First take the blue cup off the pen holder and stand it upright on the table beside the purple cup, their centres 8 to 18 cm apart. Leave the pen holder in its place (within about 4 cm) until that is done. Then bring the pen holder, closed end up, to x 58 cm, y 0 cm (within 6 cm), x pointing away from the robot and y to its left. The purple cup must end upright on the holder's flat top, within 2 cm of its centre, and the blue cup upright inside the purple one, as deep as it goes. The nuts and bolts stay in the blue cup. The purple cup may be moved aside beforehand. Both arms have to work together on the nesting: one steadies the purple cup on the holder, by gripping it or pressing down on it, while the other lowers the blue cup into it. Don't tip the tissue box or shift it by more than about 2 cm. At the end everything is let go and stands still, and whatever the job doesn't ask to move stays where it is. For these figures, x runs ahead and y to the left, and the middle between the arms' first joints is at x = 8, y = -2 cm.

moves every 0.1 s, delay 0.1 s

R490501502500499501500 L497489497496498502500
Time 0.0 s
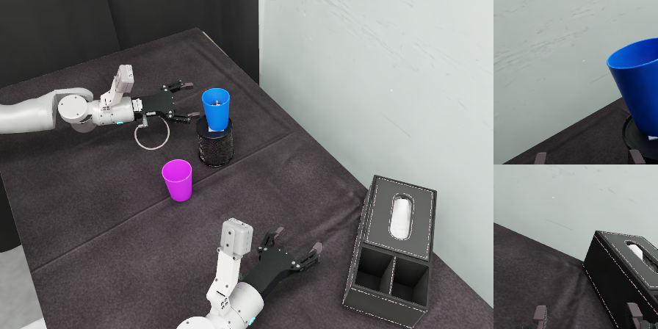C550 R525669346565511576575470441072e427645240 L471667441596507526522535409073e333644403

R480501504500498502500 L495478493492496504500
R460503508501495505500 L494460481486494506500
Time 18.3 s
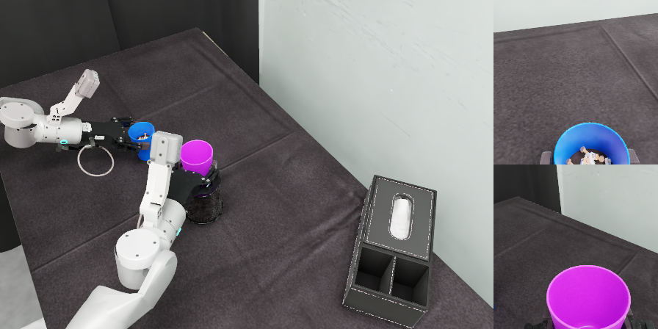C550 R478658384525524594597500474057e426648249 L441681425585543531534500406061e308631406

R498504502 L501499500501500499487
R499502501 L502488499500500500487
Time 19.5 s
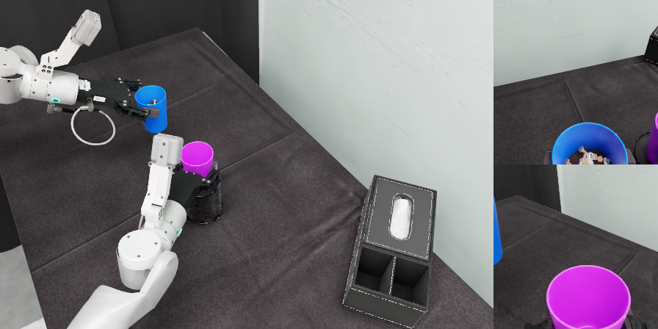C550 R478659384525524594597500474057e426649250 L456639406587544523525500403058e329638410

L542475458500518497490
L540486458500519499490
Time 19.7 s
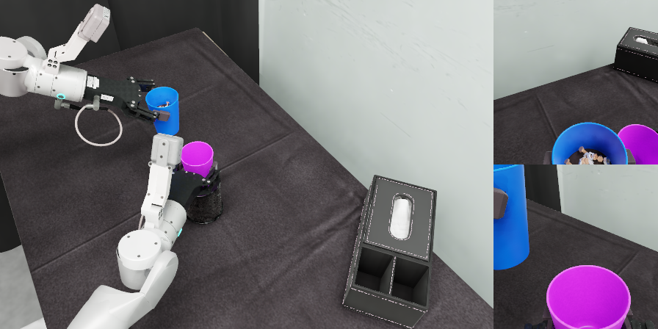C550 R478659384525524594597500474057e426649250 L464634397589543511513500401058e338638411

L539490460501519499490
L530494471501514499490e528484513
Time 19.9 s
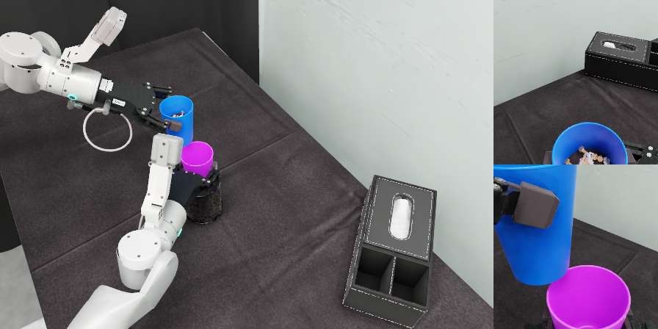C550 R478659385525524594597500474057e426649250 L472633388590543499499499400058e345636413

L522495480501509498490e520485511
L511496492501505499490
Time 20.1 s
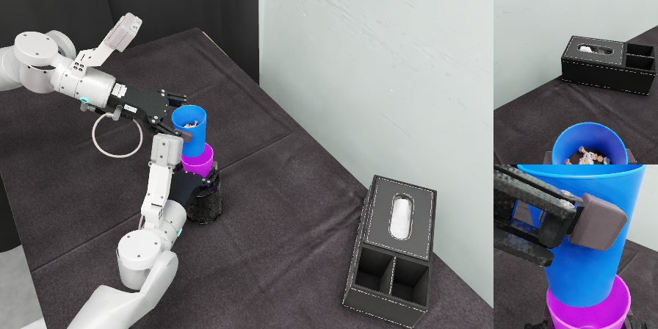C550 R478659385525524594597500474057e426649250 L477632383590543490490499401058e351634415

L504497498
L501496502
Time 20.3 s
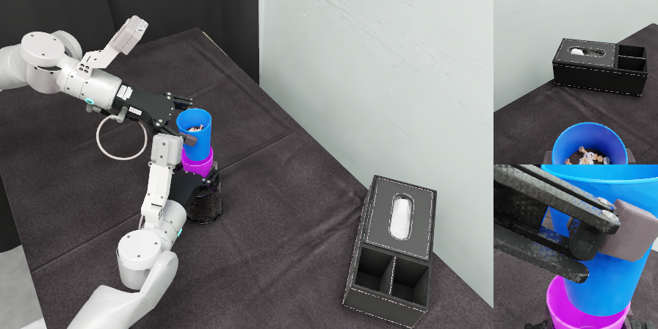C550 R478659385525524594597500474057e426649250 L479632381589543488487500401058e352632416

L501497501
L501497501
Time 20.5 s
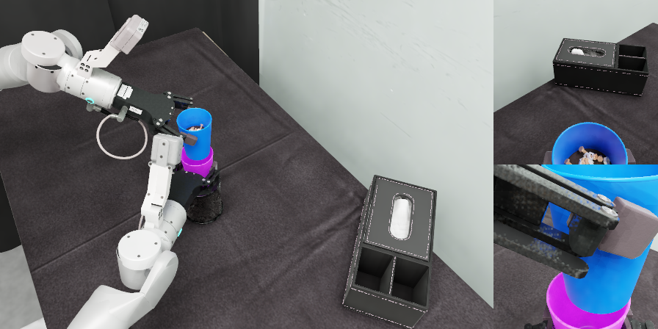C550 R478659385525524594597500474057e426649250 L479632381589543488486500401058e352632416

L501497501
L501498500
hold
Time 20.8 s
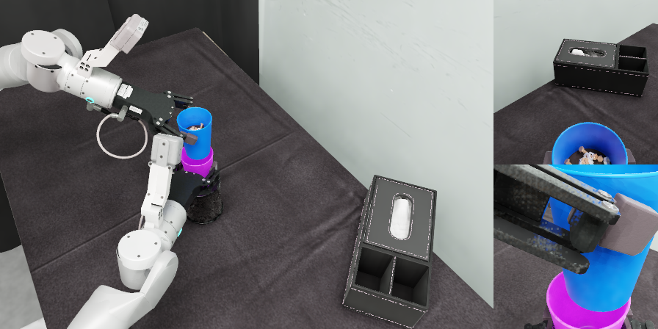C550 R478659385525524594597500474057e426649250 L479632381590543488487500401058e352632416

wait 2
L498506504499500501490
L496513508498500502490
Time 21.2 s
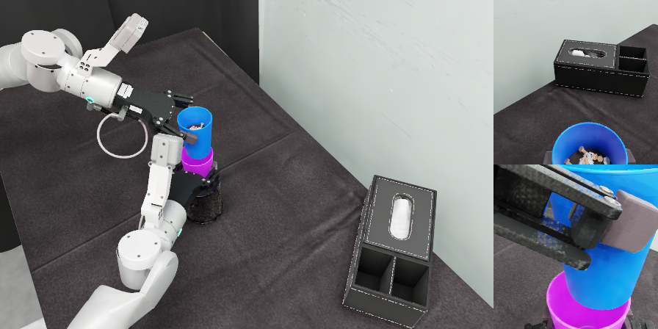C550 R478659385525524594597500474057e426649250 L479632381590543488486500401058e352632417

L496524508498499502490
L498529504
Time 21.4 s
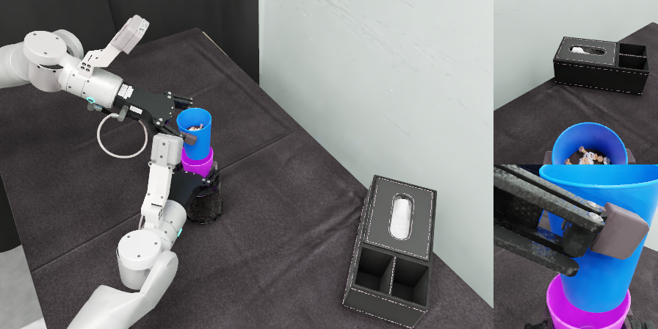C550 R478659385525524594597500474057e426649250 L478634383589543487487499401058e350632417

L498531500
L498529499
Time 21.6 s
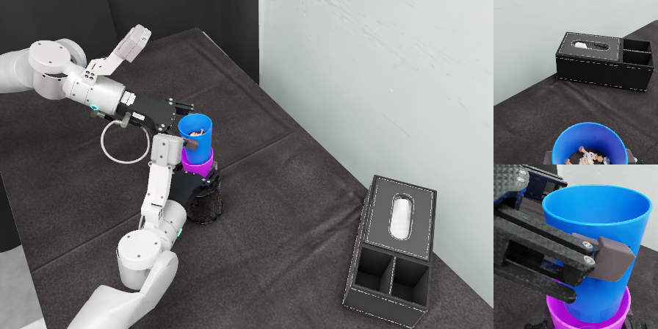C550 R478659385525524594597500474057e426649250 L478639383589543487487498401058e348632417

L498522500
L498517500
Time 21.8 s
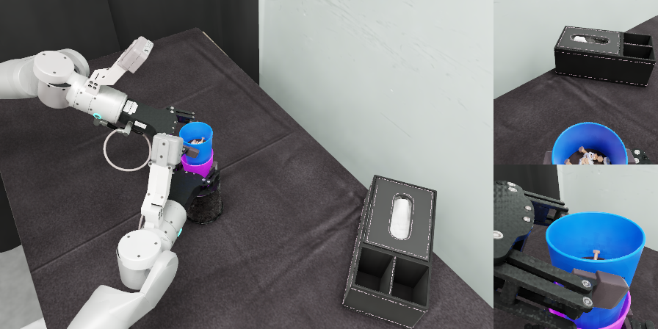C550 R478659385525524594597500474057e426649250 L478644383589543487487498401058e347633416

L498510501
L498510501
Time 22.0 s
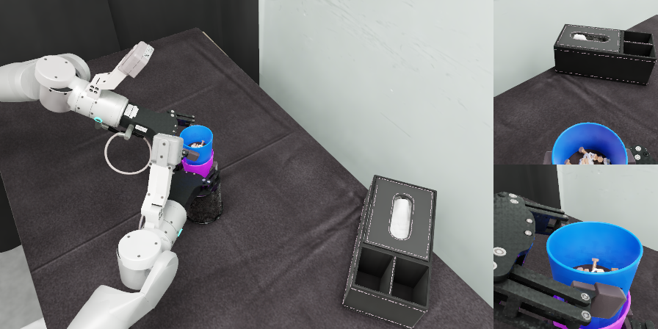C550 R478659385525524594597500474057e426649250 L478645383590542487487498401058e347633416

L498510501500500502516
L498510501500500502516
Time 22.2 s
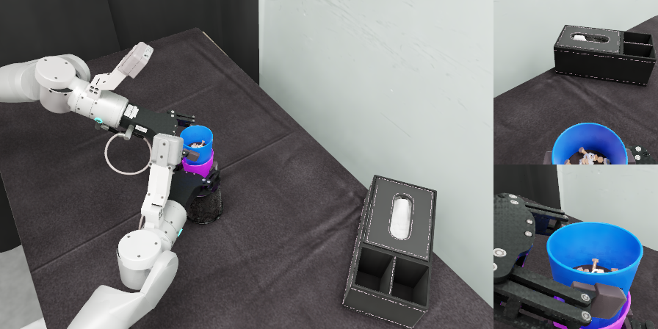C550 R478659385525524594597500474057e426649250 L478646383590542487487498401059e346633416

R500501500500499500516 L488500502500500501512
R500501500500499500516 L478494503
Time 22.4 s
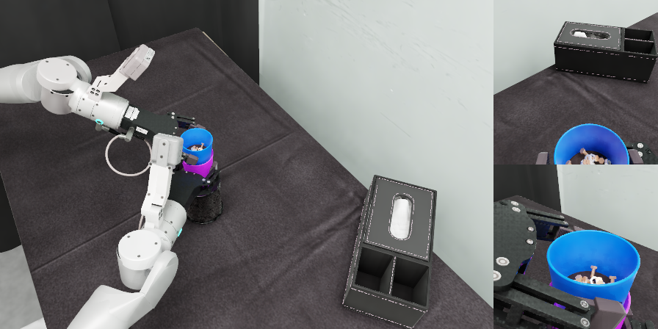C550 R477660385525524594597500475059e426649250 L477646383589543487487498401072e345633417

R501500499500500500512 L467486504
R503492500 L460483505
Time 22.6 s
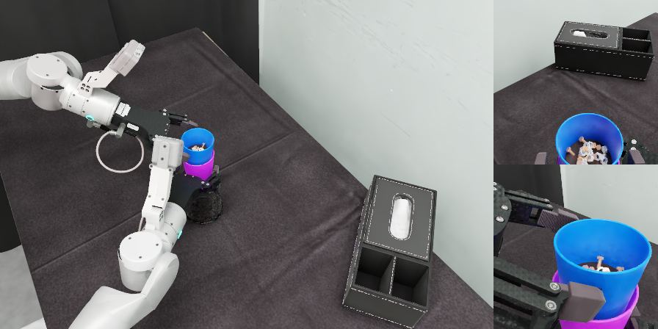C550 R477662385524525594597500475070e426649250 L473644384589543487487498401072e341631418

R501492493 L464485504
R498492486 L471489504
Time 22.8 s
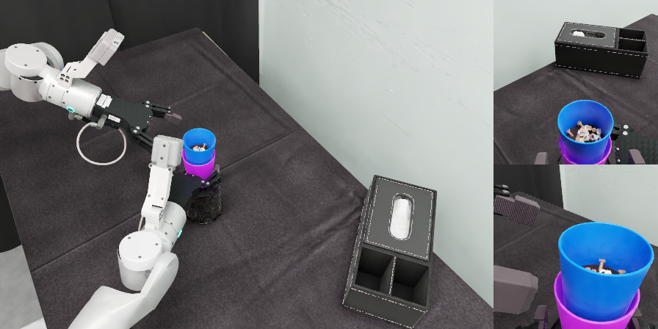C550 R477660384524525594597500475071e426648248 L464639385589543487487498401072e333628420

R494492475 L484496502
R492491467 L493501501
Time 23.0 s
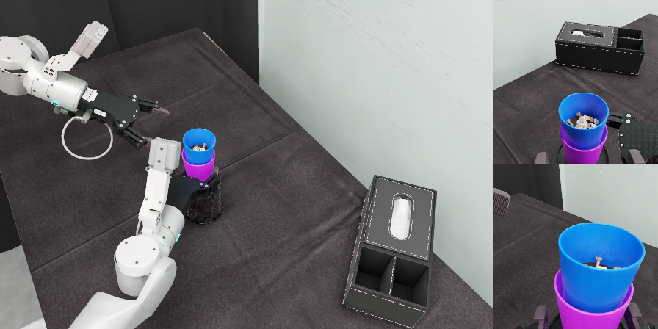C550 R476659381524524594597500475071e425648246 L461637386589543487487498401072e330626421

R492491463 L498503499
R491491463 L498503499
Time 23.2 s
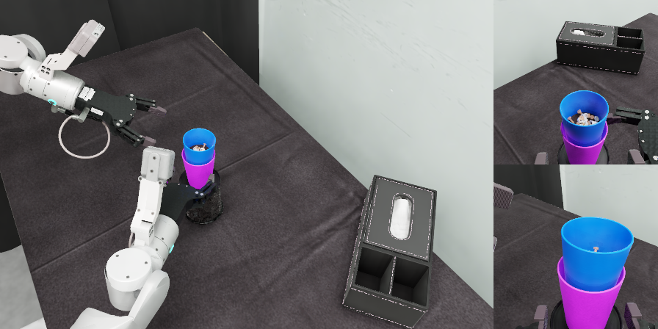C550 R474657374524524594597500475071e424646239 L460637386589543487487498401072e329625421

R493492471 L499503499
R494495479 L499503499
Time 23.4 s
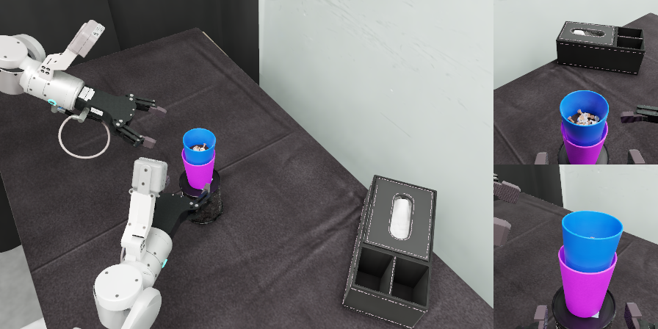C550 R473655367524524594597500475071e422644233 L460637386589543487487498401072e329625421

R497497489 L499502500
R499498496
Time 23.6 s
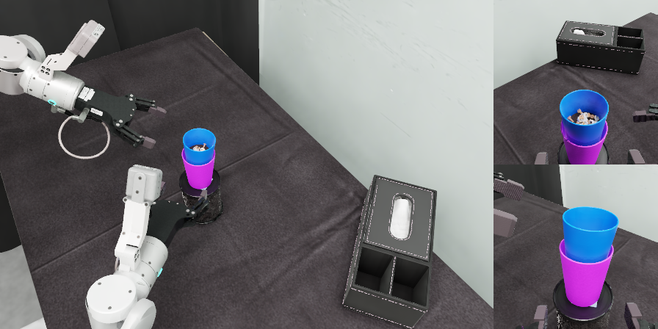C550 R472655364525524594597500475071e421642229 L460638386589543487487498401072e329626421

hold
R500498501
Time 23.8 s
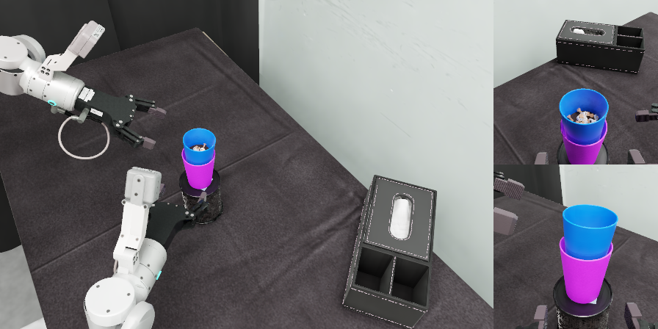C550 R472655363525525594597500475071e420642229 L460638386589543487487498401072e329626421

R500498501
R500498500
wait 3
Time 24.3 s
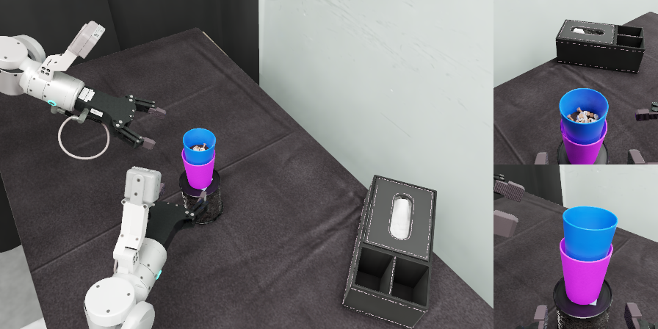C550 R472655363525524594597500475071e420642229 L460638386589544487487498401072e329626421

hold
hold
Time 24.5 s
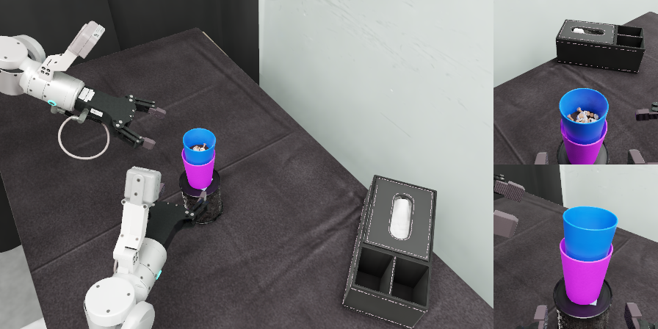C550 R472655363525524594597500475071e420642229 L460638386589544487487498401072e329626421

hold
hold
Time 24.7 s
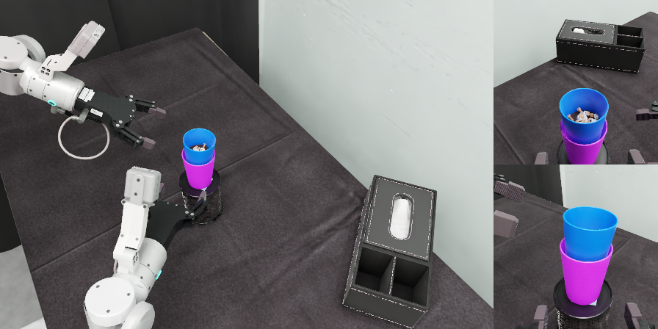C550 R472655363525524594597500475071e420642228 L460638386589544487487498401072e329626421

hold
hold
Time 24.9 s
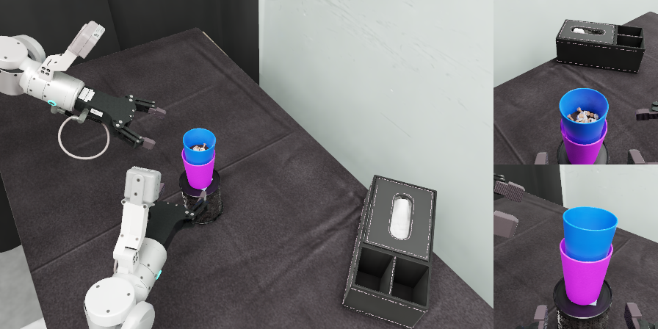C550 R472654363525524594597500475071e420642228 L460638386589544487487498401072e329626421

hold
hold
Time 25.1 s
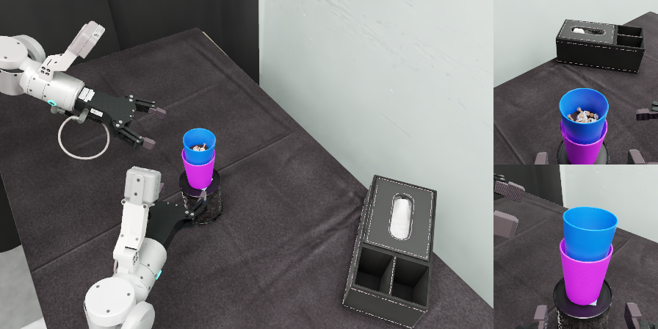C550 R472654363525524594597500475071e420642228 L460638386589544487487498401072e329626421

hold
hold
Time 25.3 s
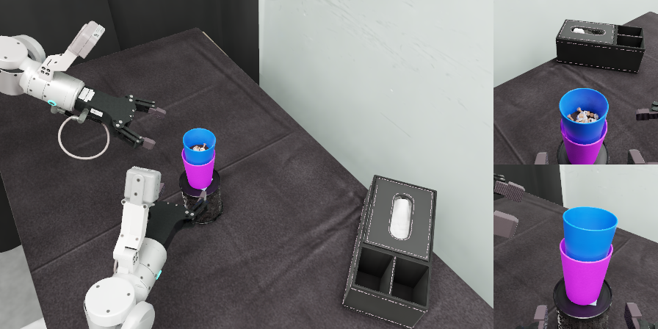C550 R472654363525524594597500475071e420642228 L460638386589544487487498401072e329626421

done
